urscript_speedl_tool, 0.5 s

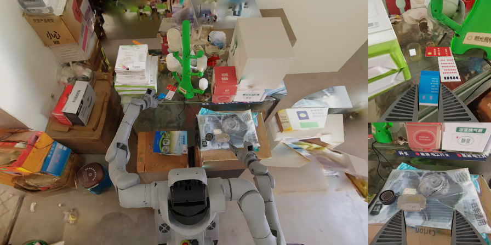R 347 1293 526, -12 64 76, 99 1 15, 97. L -189 1284 887, 33 69 65, 89 0 -45, 41. Camera 1303, 0 88 47, 100 1 0

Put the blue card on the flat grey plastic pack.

speedl(in_tool([0.000, 0.000, 0.000, 0.00, 0.00, 0.00]), a=5) # right
rq_move(46) # right
speedl(in_tool([0.003, 0.001, 0.001, 0.00, 0.01, 0.01]), a=5) # left
rq_move(185) # left
